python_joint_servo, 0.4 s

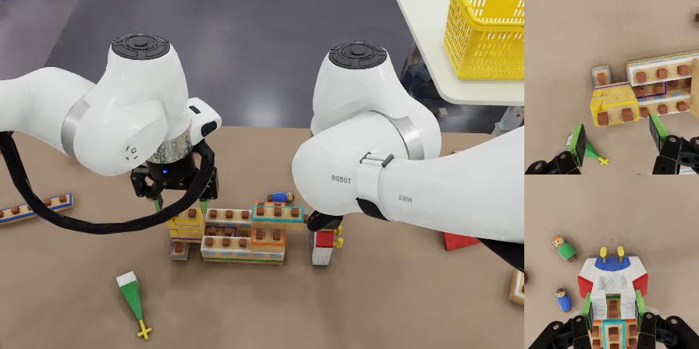R joints 30 0 1 -126 -1 127 123, 451 -127 122, 1 0 -100, -100 0 -1, 49. L joints -18 -1 -13 -126 0 126 -30, 452 135 123, 0 0 -100, 0 -100 0, 76. Camera 12 -32 778, 62 3 -78, 4 -100 0
right.servo_j([0.526, -0.002, 0.026, -2.195, -0.012, 2.209, 2.152])
right.gripper.move(0.049)
left.servo_j([-0.309, -0.017, -0.233, -2.191, 0.002, 2.193, -0.523])
left.gripper.move(0.076)

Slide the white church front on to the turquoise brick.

right.servo_j([0.533, 0.016, 0.034, -2.174, -0.010, 2.208, 2.165])
right.gripper.move(0.009)
left.gripper.move(0.075)
